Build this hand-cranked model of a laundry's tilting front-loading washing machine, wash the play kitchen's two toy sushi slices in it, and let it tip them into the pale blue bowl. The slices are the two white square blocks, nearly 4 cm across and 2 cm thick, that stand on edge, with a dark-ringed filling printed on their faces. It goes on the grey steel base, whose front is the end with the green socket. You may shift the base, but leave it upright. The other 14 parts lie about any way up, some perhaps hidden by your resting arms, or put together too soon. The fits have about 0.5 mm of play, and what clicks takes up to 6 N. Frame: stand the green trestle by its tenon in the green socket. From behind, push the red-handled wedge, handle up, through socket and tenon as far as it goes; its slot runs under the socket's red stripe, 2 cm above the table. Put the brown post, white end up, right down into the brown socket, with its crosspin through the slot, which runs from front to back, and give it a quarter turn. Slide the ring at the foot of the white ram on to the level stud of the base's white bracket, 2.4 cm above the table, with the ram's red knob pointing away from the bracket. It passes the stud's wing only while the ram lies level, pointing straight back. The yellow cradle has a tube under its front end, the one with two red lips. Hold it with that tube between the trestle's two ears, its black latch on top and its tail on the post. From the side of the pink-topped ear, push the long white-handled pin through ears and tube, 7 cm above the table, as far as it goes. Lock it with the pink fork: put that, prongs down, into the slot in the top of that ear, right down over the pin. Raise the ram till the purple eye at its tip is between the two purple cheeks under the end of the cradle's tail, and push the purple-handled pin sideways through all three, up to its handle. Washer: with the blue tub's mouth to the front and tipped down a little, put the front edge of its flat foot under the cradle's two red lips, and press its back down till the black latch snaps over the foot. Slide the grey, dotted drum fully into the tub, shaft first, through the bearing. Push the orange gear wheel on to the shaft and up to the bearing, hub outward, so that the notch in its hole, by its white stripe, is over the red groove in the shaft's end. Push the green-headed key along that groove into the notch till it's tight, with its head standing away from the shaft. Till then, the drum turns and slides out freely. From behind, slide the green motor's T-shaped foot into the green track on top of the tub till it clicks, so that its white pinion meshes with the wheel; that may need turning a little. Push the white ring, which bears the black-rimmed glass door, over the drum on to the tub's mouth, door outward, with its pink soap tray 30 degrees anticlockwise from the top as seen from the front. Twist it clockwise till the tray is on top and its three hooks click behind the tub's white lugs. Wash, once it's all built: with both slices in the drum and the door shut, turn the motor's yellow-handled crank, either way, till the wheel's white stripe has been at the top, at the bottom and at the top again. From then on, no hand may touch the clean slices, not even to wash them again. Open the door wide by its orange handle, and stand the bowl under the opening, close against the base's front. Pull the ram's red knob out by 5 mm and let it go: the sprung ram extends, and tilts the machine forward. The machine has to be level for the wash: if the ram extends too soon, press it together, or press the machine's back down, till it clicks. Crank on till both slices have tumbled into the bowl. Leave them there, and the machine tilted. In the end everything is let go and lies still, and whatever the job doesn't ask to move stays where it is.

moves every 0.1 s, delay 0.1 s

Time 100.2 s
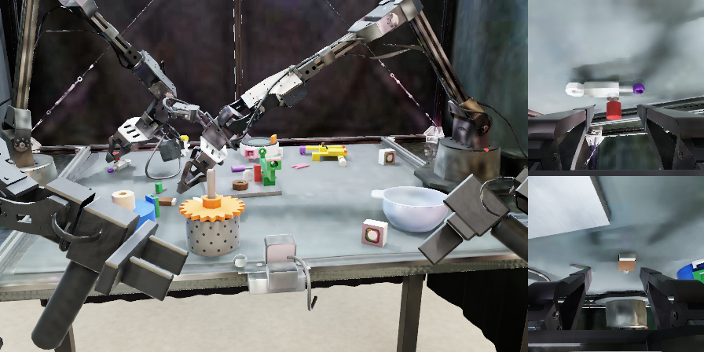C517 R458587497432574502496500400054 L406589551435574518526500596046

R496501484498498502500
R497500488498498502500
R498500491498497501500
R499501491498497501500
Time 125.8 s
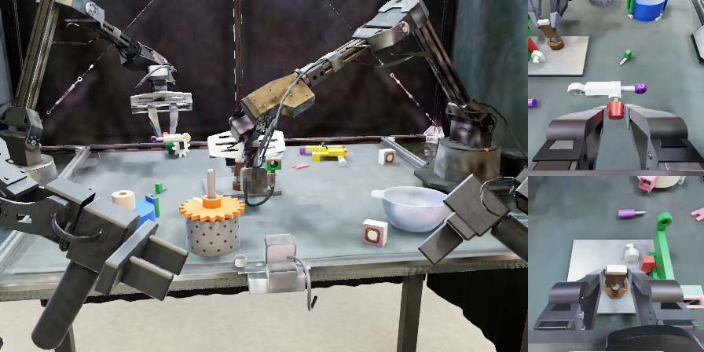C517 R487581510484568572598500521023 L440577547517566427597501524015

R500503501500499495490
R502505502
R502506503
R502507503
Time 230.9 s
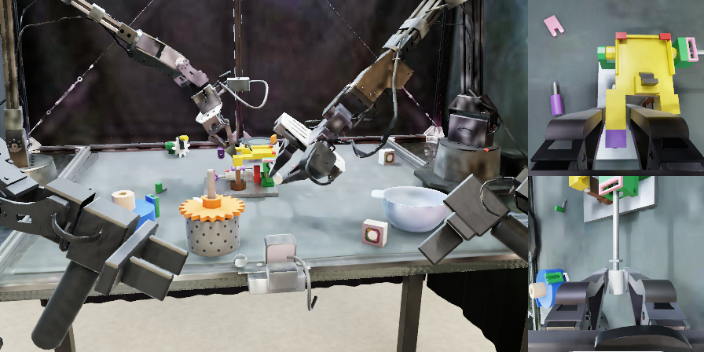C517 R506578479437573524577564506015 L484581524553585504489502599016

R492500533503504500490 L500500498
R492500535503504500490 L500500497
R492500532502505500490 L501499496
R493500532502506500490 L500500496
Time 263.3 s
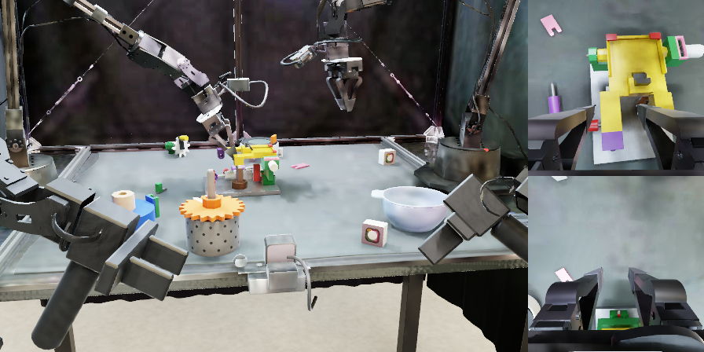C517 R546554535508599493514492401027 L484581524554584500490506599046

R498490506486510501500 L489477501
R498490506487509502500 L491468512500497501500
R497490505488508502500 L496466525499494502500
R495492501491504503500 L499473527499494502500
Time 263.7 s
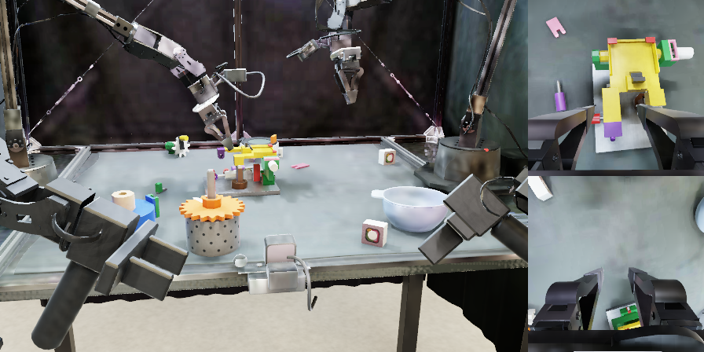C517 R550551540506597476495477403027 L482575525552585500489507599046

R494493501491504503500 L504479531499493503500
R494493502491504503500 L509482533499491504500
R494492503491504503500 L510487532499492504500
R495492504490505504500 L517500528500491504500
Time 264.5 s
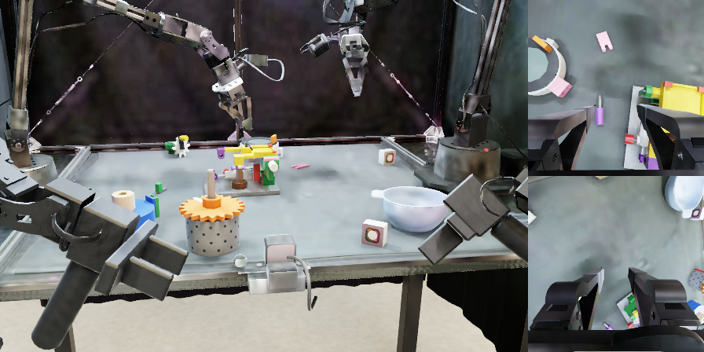C517 R554547548494588453471454416027 L492571544544590509466507594046

R492496504491503505500 L523515508501494502500
R492499506490504505500 L525514509502494501500
R491503507488506506500 L527515512502491501500
R490506512487508507500 L530517512503490501500
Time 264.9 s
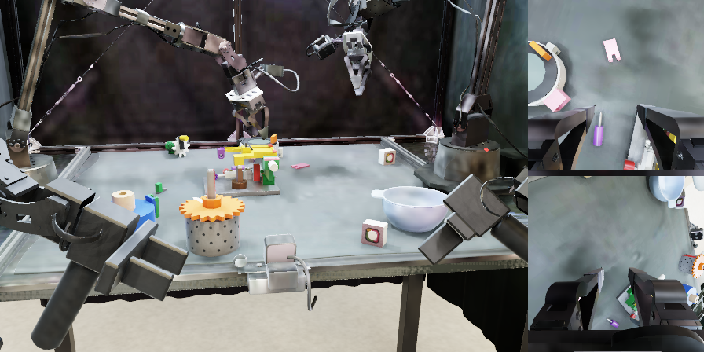C517 R555547551487582444463444426027 L499576548541591513457506590046

R490508513487509508500 L529516512503491500500
R488510513486508509500 L527514511503492499500
R488512513486508509500 L525511511504492499500
R487513512486508509500 L523509509504493499500
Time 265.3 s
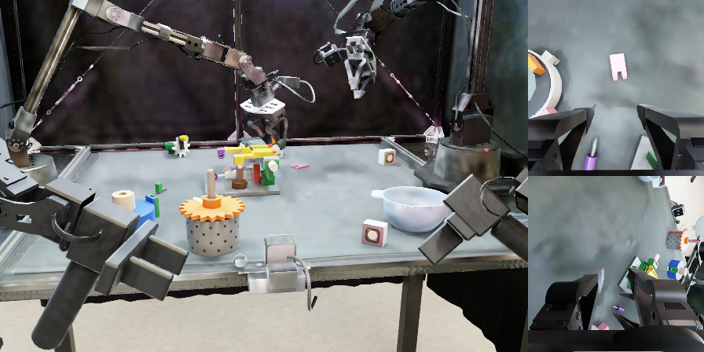C517 R555550559471571435456430443027 L509584552538591520446504584046

R487513512486508510500 L520508508503494499500
R487513513486508511500 L516505506503496499500
R487513514486508511500 L513503506502496499500
R487512512488507511500 L511500504502497499500
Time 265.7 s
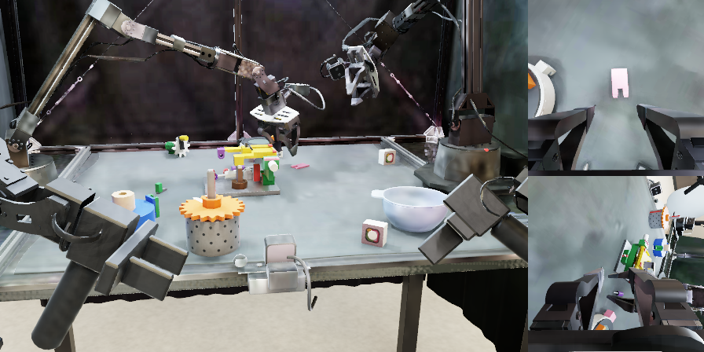C517 R555555566454555430455418464027 L515588555536590525440502580046

R487510509490505510500 L508499503502498499500
R488507504494502508500 L506497501
R487505501495501507500 L506496501
R487504501496501507500 L505496501501499499500
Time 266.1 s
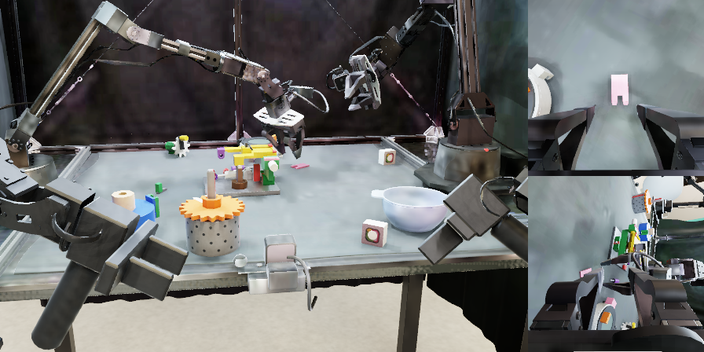C517 R554558571443543430459411479027 L517590556536590527438501578046

R488504501496501506500 L505495501
R488503498498499505500 L503496501
R488503498498499505500 L504496501501499499500
R488503499498499506500 L505496501
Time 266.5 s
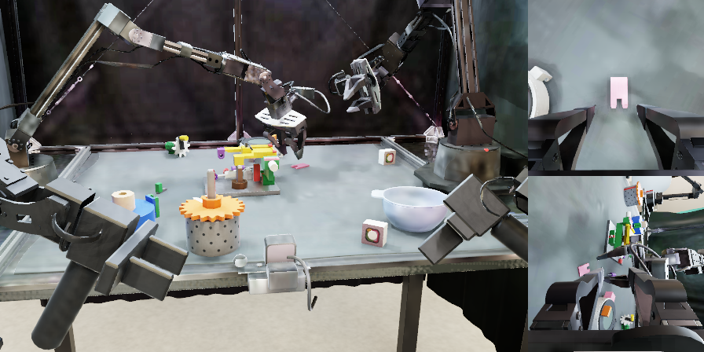C517 R554559573438537431462409486027 L518590556535590527437501578046

R488502498498499505500 L505495501
R489502497499498505500 L504495501502499499500
R488501497499498504500 L504495501
R488501496500498504500 L504495500
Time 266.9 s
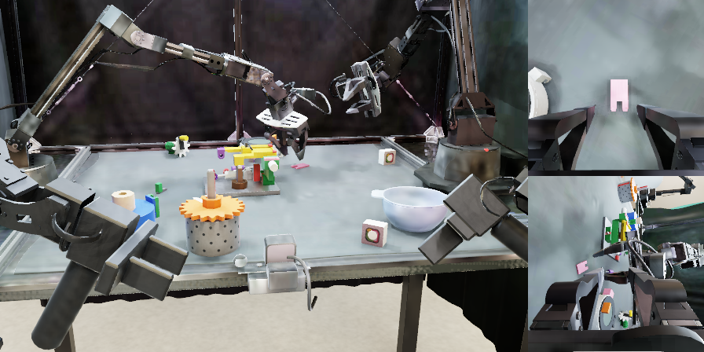C517 R554560575435532431464407491027 L519591557535589528436501577046

R488500495501497503500 L503494500
R489500494502496503500 L502494500
R489500494502496503500 L502494500
R488499494502496503500 L502493500
R488499494502496503500 L502493500
R488499494502496503500 L502493500
R489500494502496503500 L502493500
R489500494502496503500 L502494500
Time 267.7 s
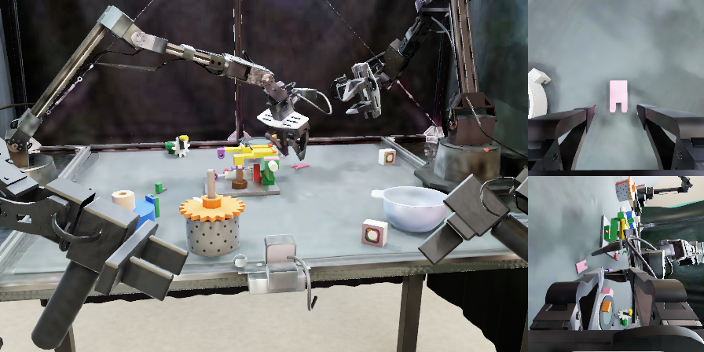C517 R554561575434531432465407492027 L519591557535589529436500577046

R488499494502496503500 L501495500
R489499494502496502500 L501496499
R489499494502496502500 L501496500
R488499494501497502500 L501496500
R488499494502497503500 L501496500
R489500494502496502500 L501496500
R489499494502496502500 L501496500
R489499494502496502500 L501496500
R489499494502496502500 L501496500
R489500494501496502500 L501496500
R489499494502496502500 L501496500
R489499494502496502500 L501496500
R489499494502497502500 L500496501
R489499494502497502500 L501497500
R489499494502497502500 L500497501
R488499493502496502500 L500497501
R488499494502496502500 L500497500
R490499494501496502500 L500497501
R490499494502496502500 L500497500
R490499494502497502500 L500497500
R490499494502497502500 L501497500
R490499494501497502500 L500498500
R491499494502496502500 L500497500
R491499494501496502500 L500498500
R491499494501496502500 L500505500
R491499494501496502500 L499511501500500500500
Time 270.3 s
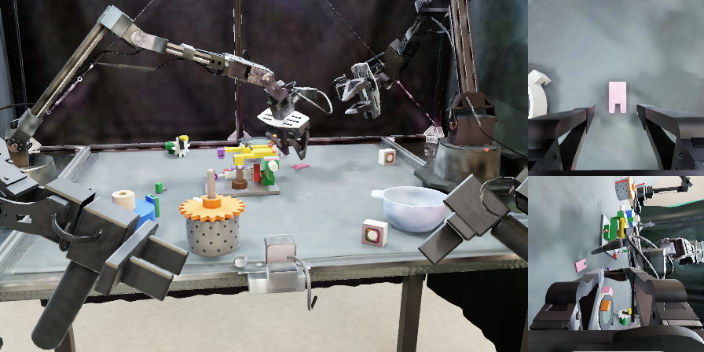C517 R553561575433531432465407492027 L520590557536589529436500577046

R491500494502496502500 L499512500
R491500494502497502500 L499515501
R491500494502497502500 L500518502499501502500
R491500494501497502500 L501521503
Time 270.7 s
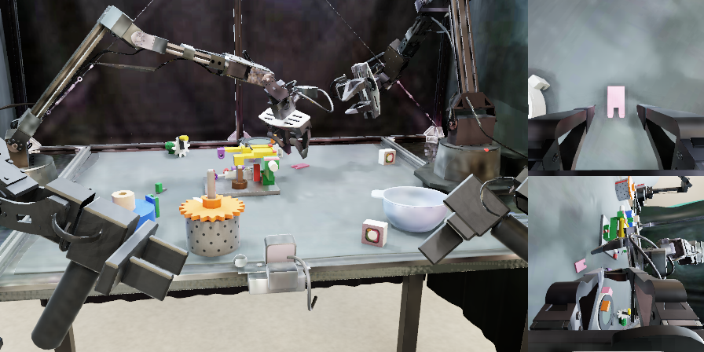C517 R553561575433531432465407492027 L521590557537588530436501577046

R491499494501496502500 L502520503
R491499494501496502500 L501519504
R491499494501496502500 L501517504
R491500495502497502500 L500518504
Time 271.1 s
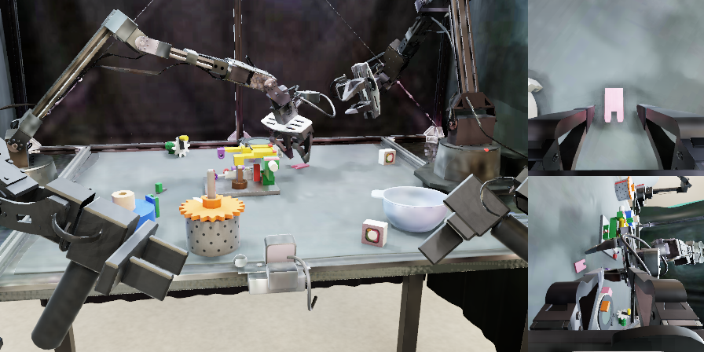C517 R553561575433530432465406492027 L523593557538588529437501577046

R491500495502497502500 L499517504
R491500495502497501500 L499516504
R491499494501496502500 L498513504
R491499494501496502500 L497512504
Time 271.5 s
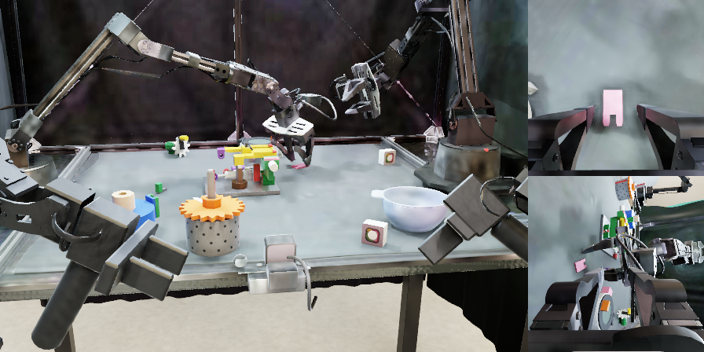C517 R553561575433531432465407492027 L523595558538588529437501577046

R491499494501496502500 L497512504
R491500495502497501500 L497511504
R491500495502497501500 L496511504
R492500496501497501500 L496511503
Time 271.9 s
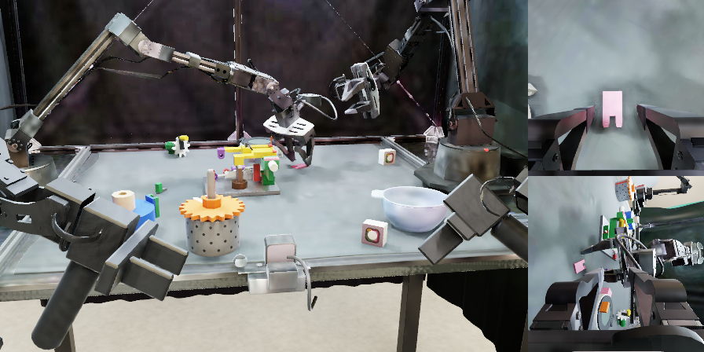C517 R553561575434531431466407492027 L524595558538588529437501578046

R494499497501498502500 L496511503
R494500497 L496512503
R494500497 L496512503
R494500497 L496512503
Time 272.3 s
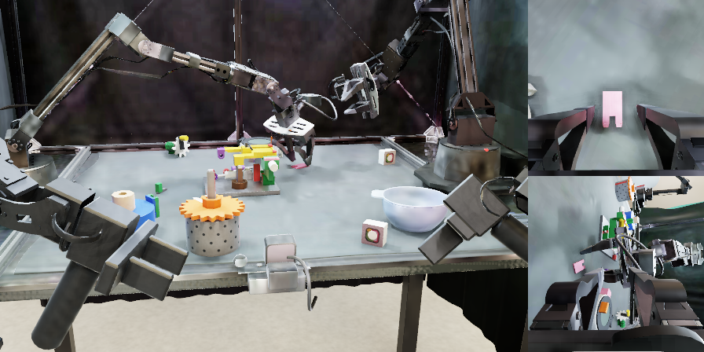C517 R552561575434530431466406491027 L524595558538588529437501578046

R495500497 L496512503
R495500497 L496512503
R495500497 L496512503
R496500498 L496512503
R496500498 L496512503
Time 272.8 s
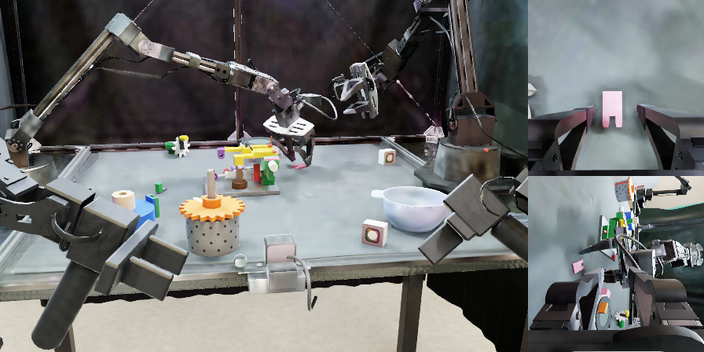C517 R552561575434530431467406491027 L524595558538588529437501578046

R496500498 L496509503
R496500498 L497507503
R497500498 L496507504
R498501499 L497507503
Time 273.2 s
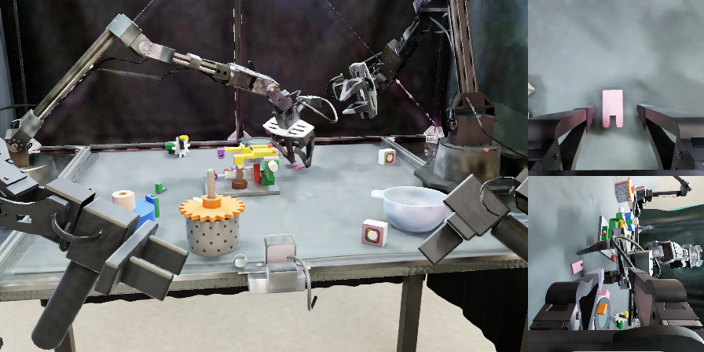C517 R551560574434530431467406491027 L523596558537588529437501578046

L497507503
L497507503
L497507503
L497507502
L497505503
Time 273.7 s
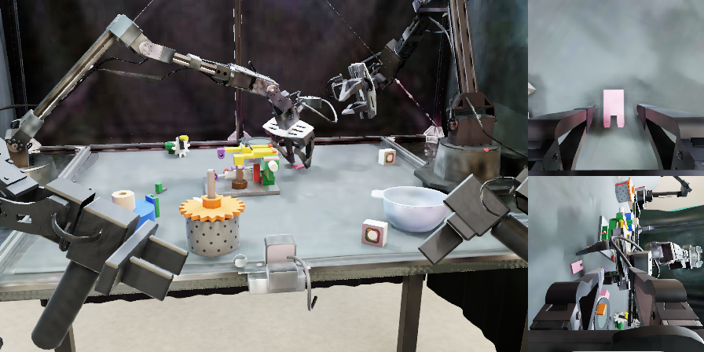C517 R551561574434530431467406490027 L523596558537588529437501578046

L498505502
L498505502
L498503501
L498503501
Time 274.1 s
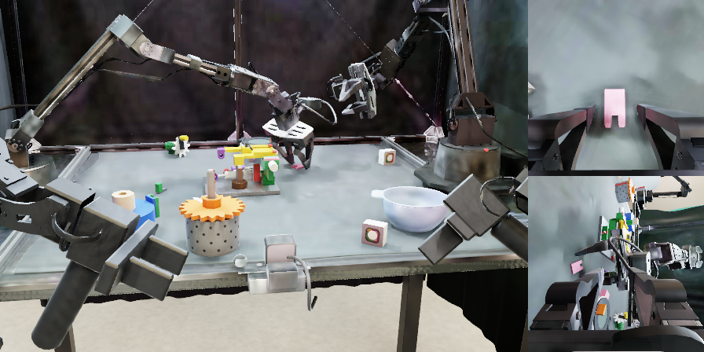C517 R551561574435530431467406490027 L523597558537588529437501578046

L499503502
L498503501
L498502501
L498502501
L498502501
L498503502
L498502501
L498502501
L499502501
L499503501
L499502501
L499502501
L499502501500500500460
L499502501500500500460
L499502501500500500469
L498503500500500501481
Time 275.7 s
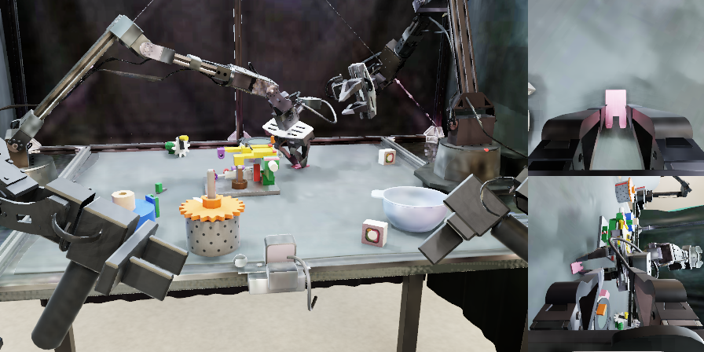C517 R551561574435530431467406490027 L523597559537588529437501578020

L498503500500500501481
L498503500500500501481
L498503501
L498503501
L499503500
L498503500
L498503501
L498503500
L499503499
L499503499
L499503499
L498503500
L498503500
L498503500
L499503499
L500489499500500499490
L501475500
R494503492 L502467496501498495490
R487506484 L506459492503496490490
R481508479 L509457488504495487490
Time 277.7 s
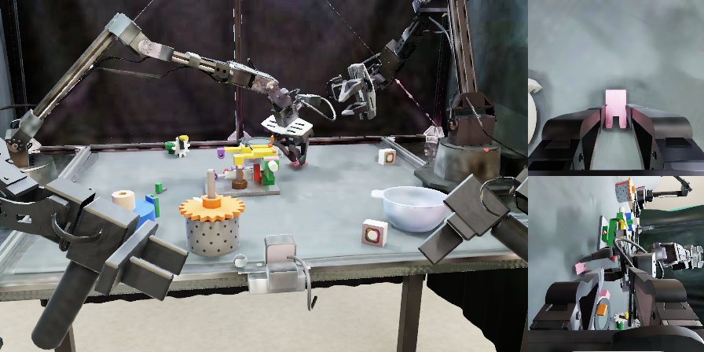C517 R550562573435530431467406491027 L522593559537588530435501576020

R480506479 L511460483504496486490
R482505481 L511465481504497487490
R483504483 L510467482504497487490
R489502489 L507477487503499491500
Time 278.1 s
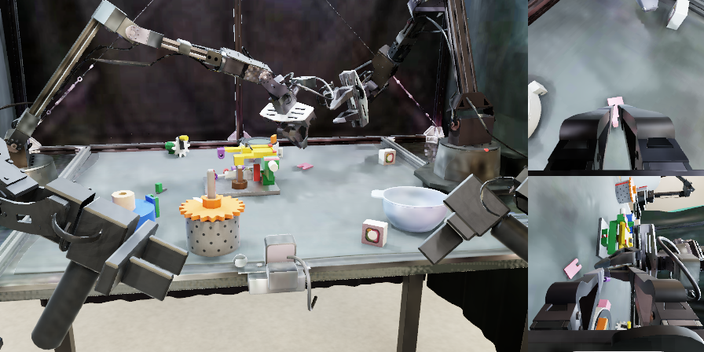C517 R544565566435530430467406491027 L525583556547581537431508572001

R491501490 L506479488502499492500
R491501491 L505479490502499493500
R500500500500500500500 L500500500500500500500
R500500500 L500500500500500500500
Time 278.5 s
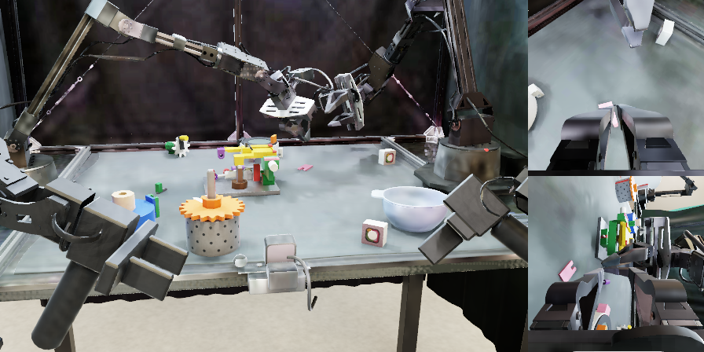C517 R541566562435530430467406491027 L527579554551576540430511570000

hold
L501498500
R500500502
R500500502 L500500500
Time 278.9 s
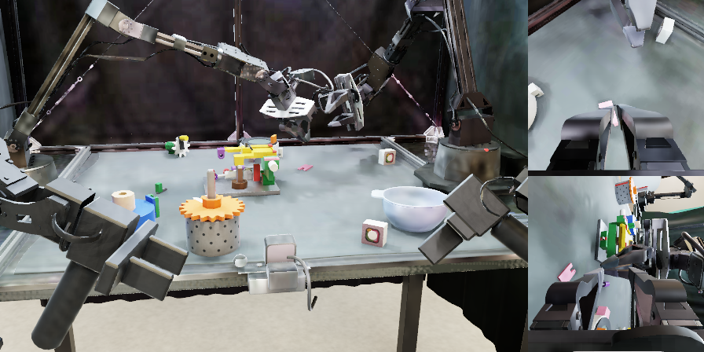C517 R541566562436530430467406491027 L527580553551576539430511570000

L499501500500500500500
hold
hold
hold
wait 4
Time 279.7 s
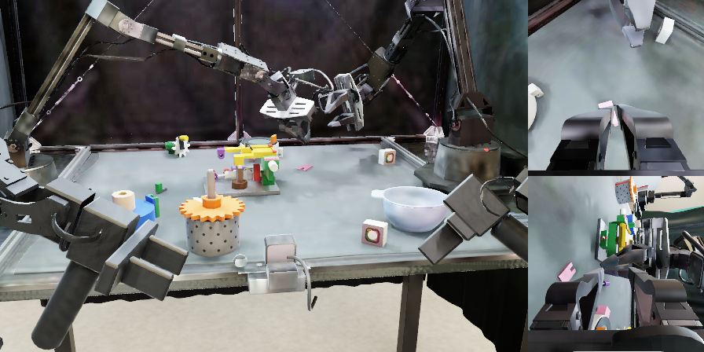C517 R541566562435530430467406491027 L527580553551576540430510570000

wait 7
L501498499
hold
hold
hold
hold
hold
L501498499
hold
R505497506 L500500500500500500540
R511494512 L500499500500500500540
R517491518 L500500500500500500531
